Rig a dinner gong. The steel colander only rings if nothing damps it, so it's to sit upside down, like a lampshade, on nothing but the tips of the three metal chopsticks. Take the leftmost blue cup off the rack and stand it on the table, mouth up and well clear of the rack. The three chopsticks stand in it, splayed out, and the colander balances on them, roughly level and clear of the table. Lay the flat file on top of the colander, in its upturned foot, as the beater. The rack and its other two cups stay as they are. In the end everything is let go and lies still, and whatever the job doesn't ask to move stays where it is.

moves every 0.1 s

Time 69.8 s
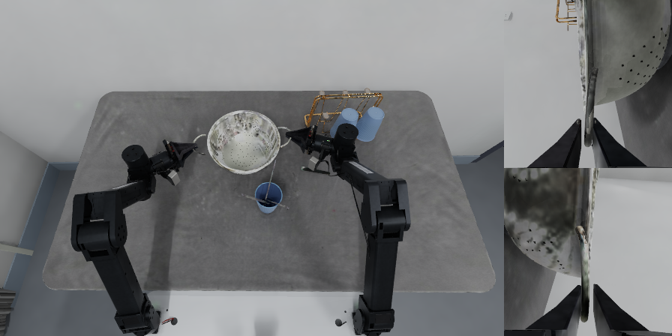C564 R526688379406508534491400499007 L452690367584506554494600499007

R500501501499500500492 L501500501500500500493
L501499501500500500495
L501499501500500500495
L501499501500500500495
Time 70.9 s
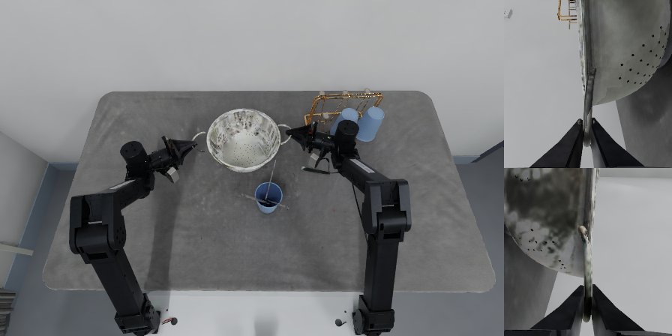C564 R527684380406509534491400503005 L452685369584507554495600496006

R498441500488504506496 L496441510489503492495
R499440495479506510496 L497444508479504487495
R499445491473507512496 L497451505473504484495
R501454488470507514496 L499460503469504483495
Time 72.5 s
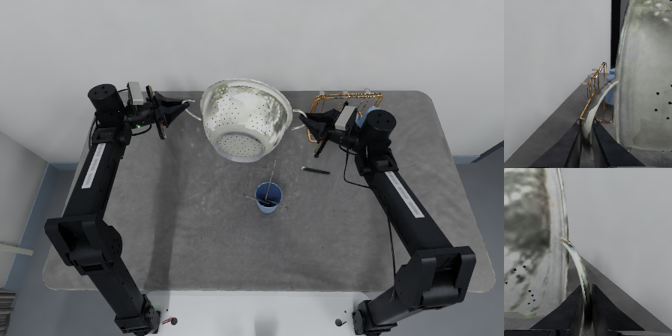C564 R530642362414508550550499586006 L456641371592506539539499408007

R507485484470503521496 L505489484468500488494
R509487485470503521496 L506492482468500487494
R509488485471503520496 L506493482468500487494
R510490484471504520496 L506493482469500488494
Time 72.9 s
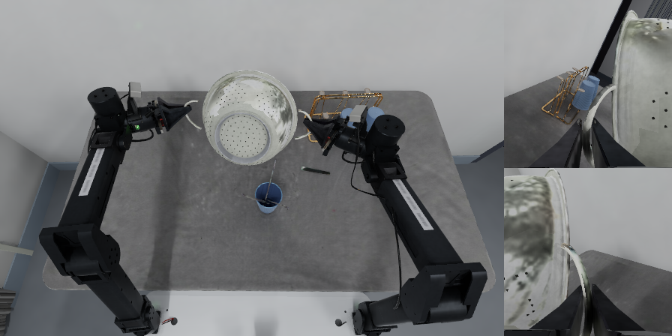C564 R532640356413507549548538579006 L458639366592507538537460416007

R510490483472504520496 L505493481470500488494
R511492483472504520496 L506496480470500488494
R512494483472504519496 L506497480470499488494
R513496481473504519496 L506499479470499489495
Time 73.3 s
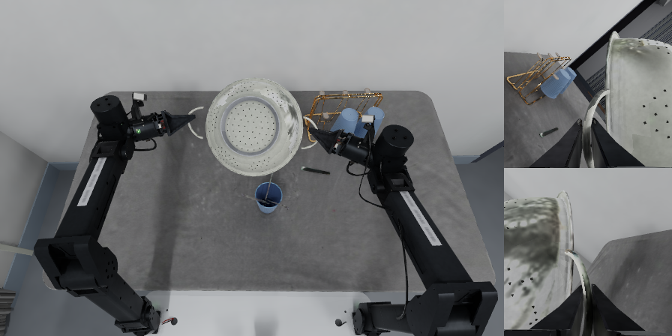C564 R535641348413507550536578552005 L462640358593508535527421445007

R513498480473504519496 L506501479471498489495
R514501478474504519496 L506505478471497489495
R515503476474504519496 L507508477471497489495
R516510472476504518496 L508514473473497490495
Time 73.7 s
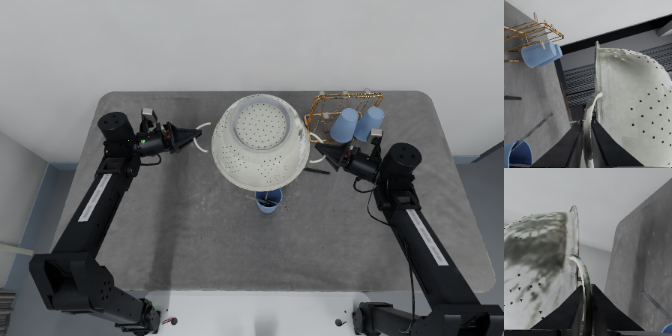C564 R539646339414507550517597516005 L467645348594508533515403482006

R518515469478503516496 L509520471475496491495
R519523468489503510496 L510527470486497494495
R519528467499502504496 L510532470497497498495
R515524474504502501496 L507527477504498500495
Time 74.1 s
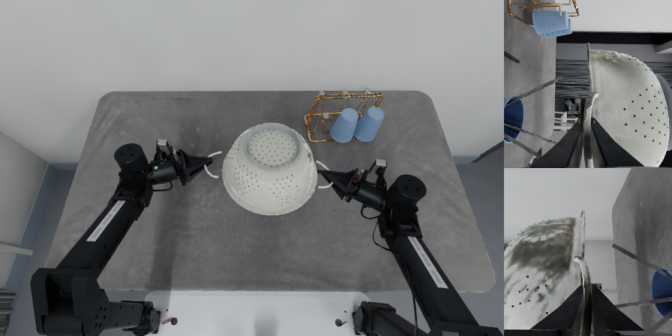C564 R545659326414507551505600496005 L473658335594509532508400505006

R512517481506501499496 L504520484506498500495
R508503491507501499497 L500507494507497500495
R505495497506501499497 L497498500506497501495
R503491501506502499497 L495493503506497501495
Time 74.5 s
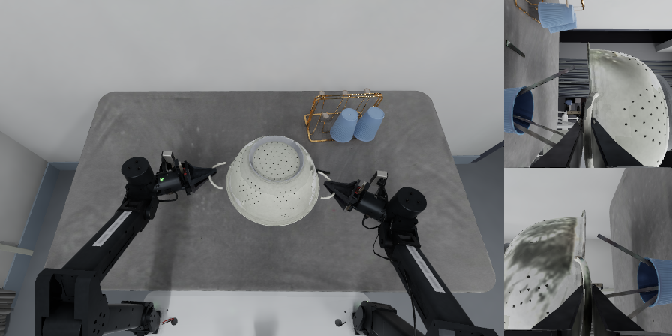C564 R546663322414506551505600497005 L475663331594509532508400504006

R503492501505502499497 L495495504505498501495
R503492501505502499497 L495495504505498501495
R503492501505502499497 L495495504505498501495
R503493501504502499497 L495496504505498501495
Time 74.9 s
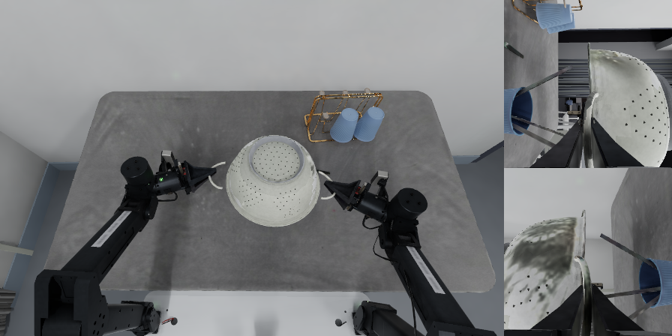C564 R546662322414505551505600499005 L475662331594508532508400501006

R503496502503502499497 L496498504503498500495
R503498502 L496499504502497500495
R503499502 L496500504
R503501502 L496501504
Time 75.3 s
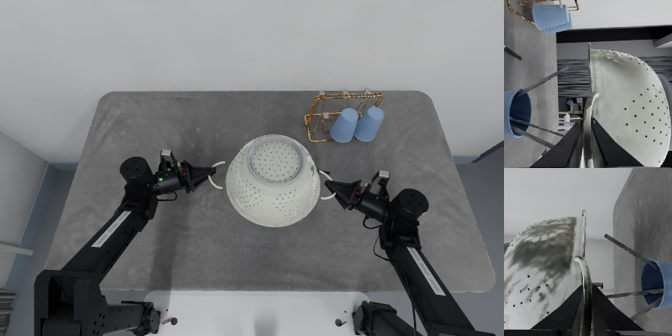C564 R546661322414504551506600502005 L475661331594507532508400499006

R502501503 L496501504
R502501502 L496501504
R503501502 L496501504
R503501503 L496501503
R502501503 L496501504
R503501503 L496501504
R503501503 L497501504
R501511505501502499497 L495512506
R500522507502502499497 L494523508502497500495
R499533508503502499497 L493534509502498500495
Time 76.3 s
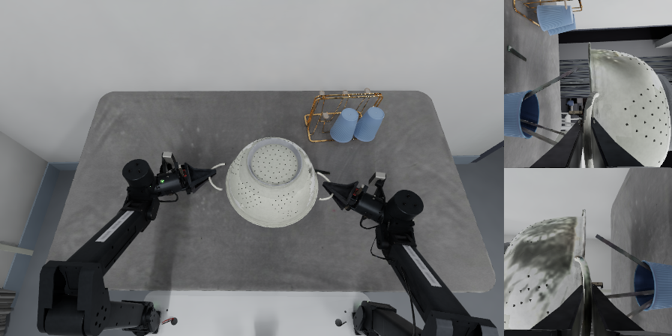C564 R546667323414504551506600502005 L474667332594507532508400498006

R499536508504502499497 L493536509504498499495
R500524506504502499497 L494525507504497499495
R501524504503502499497 L495525505502497500495
R502530504502502500497 L496529505502497500495
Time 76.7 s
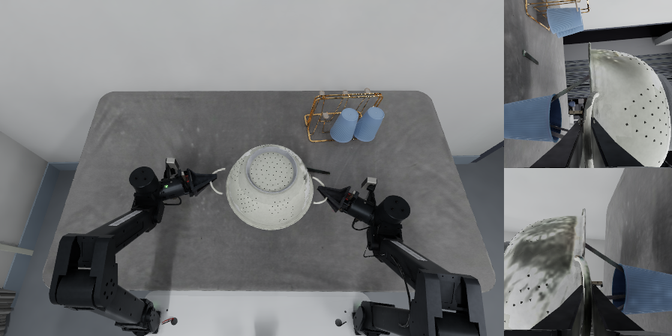C564 R545678324414503550506600506005 L473678333595505532508400494006

R502528503 L496528504
R502522502 L496523504
R502520503 L496521504
R502521502 L496522503
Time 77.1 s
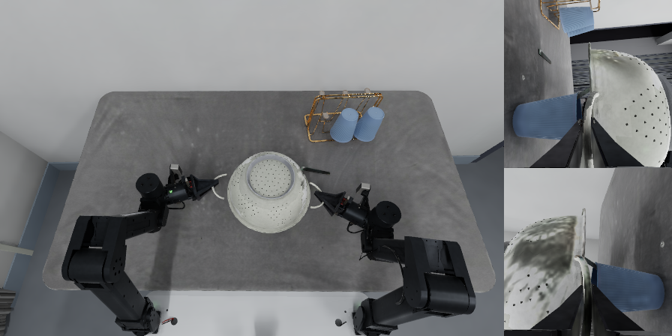C564 R545687324413502550506600506005 L473687333595505532508400494006

R502516502 L496517503
R502513502 L497514503
R502512502 L497513503
R502510501 L496512503498497500495
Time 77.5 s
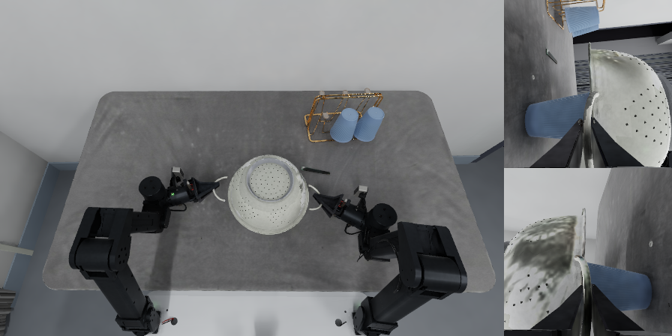C564 R545691324413502550507600507005 L473691333595505532507401493006

R502508501 L496509503498497500495
R502508502 L497509503498497500495
R502510502 L497511503499497500496
R502511502499503500497 L496512503498497500495
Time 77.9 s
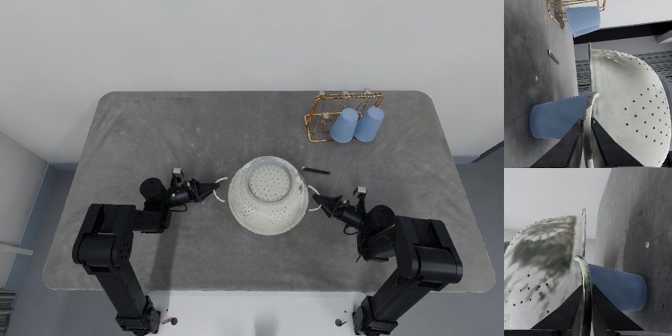C564 R545693324413501550507599510005 L473693333595504532507401491006

R502510501497503500497 L497511502497497500495
R502509501495503500497 L497510502495497500495
R502509501495503500497 L497509502495497500495
R503509501494503501540 L497509502494497500540
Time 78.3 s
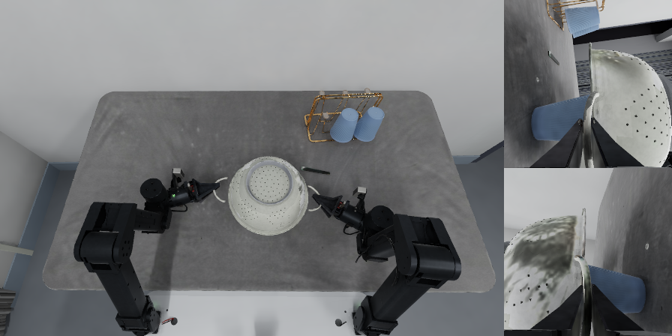C564 R546693325414501551507599511010 L472694334594504534508401490010

R502509501495503501540 L497509502494497500540
R498508497495500501536 L502507496495501500535
R494505494497496500516 L508503490498506499516
R495502495498496500505 L506501492499505499505
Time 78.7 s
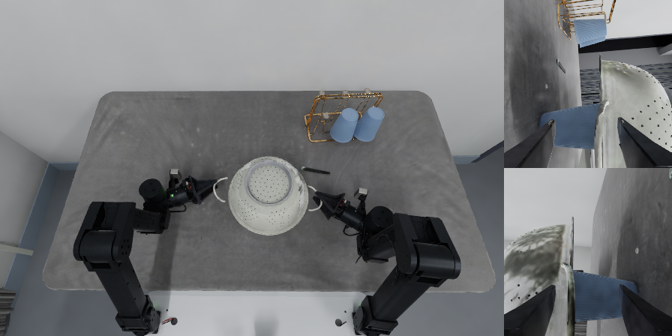C564 R547696326416503555507600506049 L471696335592506538508400495048

R497500496 L504500495
R498499498 L502499497
hold
hold
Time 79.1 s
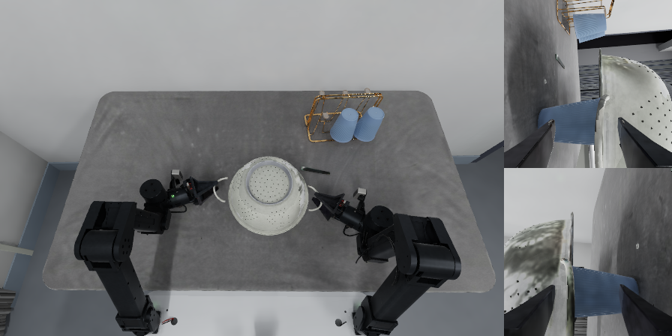C564 R546696325415503553507600505050 L472696334593505535508400495049

hold
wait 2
R509500495500501500500 L491500497500498500500
R517500489500502500500 L481500494500496500500
R526495484501503499500 L468490492501494500500
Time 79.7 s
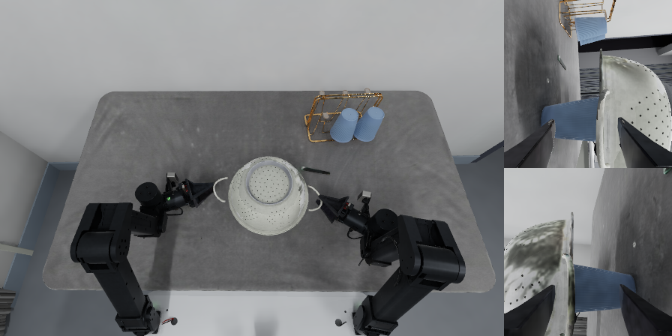C564 R550695322416503554507600505050 L467696332592505539508400496049

R530490482503502498500 L460481490501494501500
R525487488505501493500 L462472492505492506500
R518486494507500489500 L468469493508490510500
R512493502510500483500 L474475494511485518500
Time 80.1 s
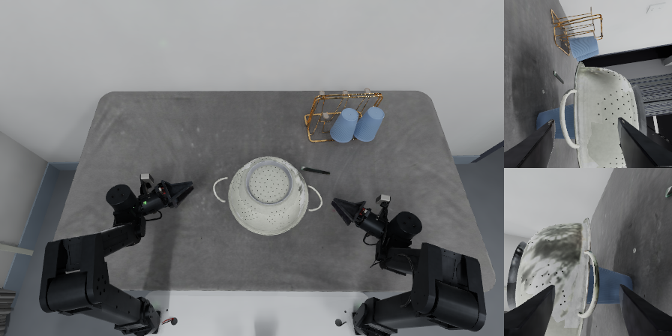C564 R559689319417506556518597515050 L453683329586509550517402488049

R511500507512500480500 L475483495513480525500
R507507513514498474500 L477491494511478531500
R506511518517497469500 L477495493510478534500
R503514520518493465500 L475495492506479536500
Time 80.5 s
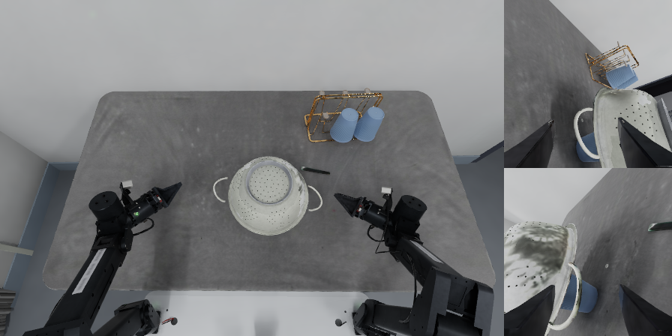C564 R562690325420522556547581535050 L445677326563528573556419483049

R501516520518490464500 L473493490504480538500
R501516520517486464494 L470488488502482540500
R501517520516482464494 L467485486500484541500
R502515520515477466494 L465482483499487542500
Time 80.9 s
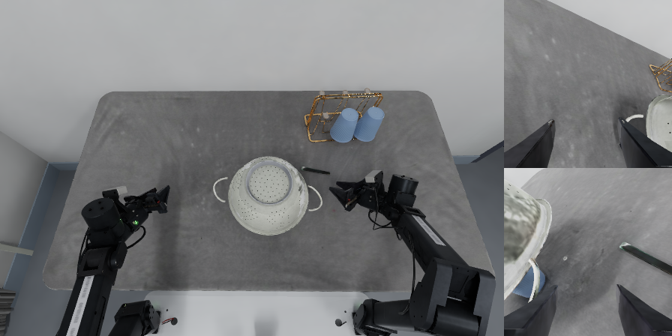C564 R562693334425545548566544562044 L435671322527548584590456496049

R502516518513474468500 L464480481497489543500
R502517519511470471500 L470483483497493536500
R503517521510467474500 L476487485497495530500
R505518526508465480494 L487493491498498517500
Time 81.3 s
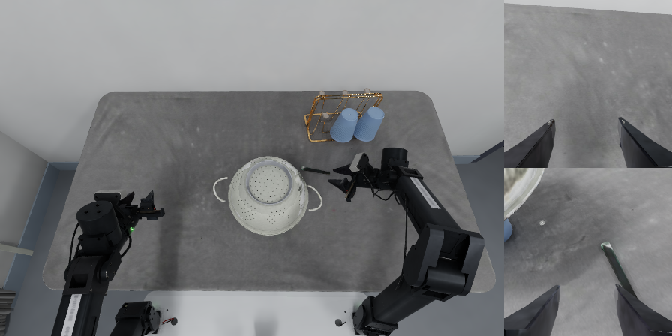C564 R563698346429564530546510588041 L426665316499556583600496504049

R506519529506465484494 L493495496499498508500
R507517526503475491500 L497497499
R508514522500485496500 L498496500
R505508510498494499500 L498495500
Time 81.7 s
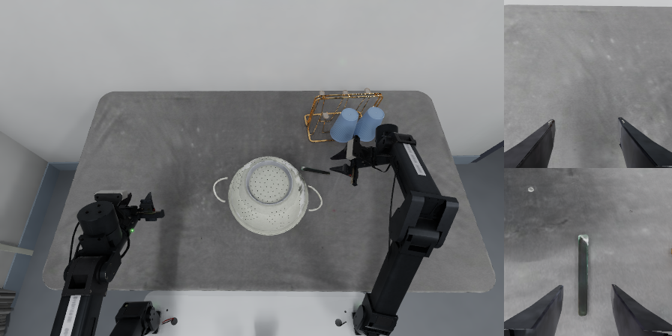C564 R566702358431571514519499598037 L425665315496557582600500504049

R503505500497498500500 L498495500
R501502497 L499497500
R501503497
R501504497
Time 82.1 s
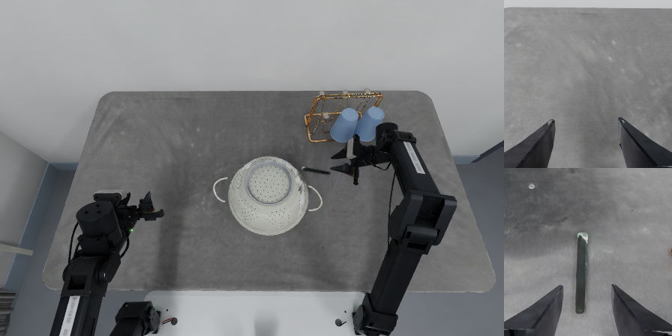C564 R566702358431571513518499598037 L425665315495557582600501505049

R501504497497501501500
R500503498
hold
hold
